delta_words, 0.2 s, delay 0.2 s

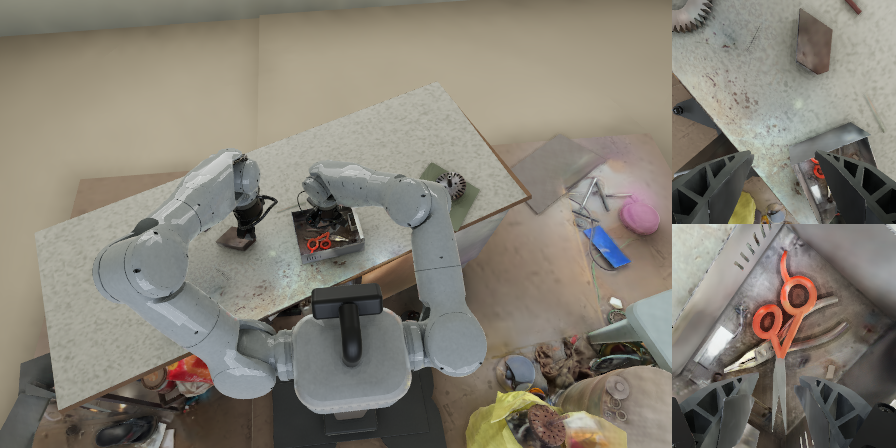R -48 1158 613, 1 100 0, -76 1 64, 35. L -240 980 508, 0 100 0, 18 0 98, 49. Camera 1235, -2 88 47, 100 2 0

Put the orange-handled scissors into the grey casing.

R right 45 up 80 near 25 tipleft 1 open 15 L right 0 open 1
